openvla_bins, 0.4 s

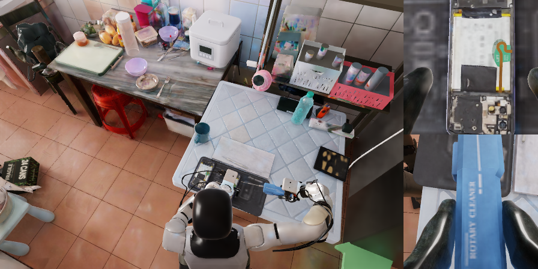R 344 246 1041, -53 18 83, 28 -88 38, 35. L 125 242 1149, 24 3 97, 91 33 -24, 82. Camera 1158, -2 -55 -83

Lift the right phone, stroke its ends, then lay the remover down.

128 128 128 128 128 128 48 127 134 136 128 128 128 255
